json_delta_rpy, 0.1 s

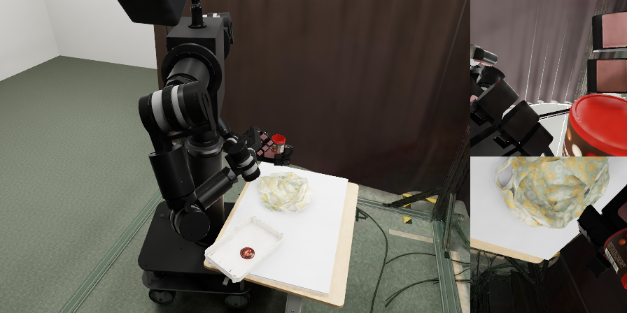R 301 -64 315, -30 47 -83, 63 75 19, 78, tips -30 90 162, -10 172 196, -13 195 171, -11 215 142. L 383 83 299, 42 -13 90, -57 73 37, 41, tips -28 -97 157, -11 -163 173, -39 -155 128, -37 -173 101. Base. Camera 287 -1393 1244, -6 82 -56, 100 7 0

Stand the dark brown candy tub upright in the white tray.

{"right": {"position": {"x": 2.4, "y": 3.7, "z": 14.1}, "rotation": {"roll": -0.6, "pitch": -0.8, "yaw": -0.2}}, "left": {"grip": 0.33}}
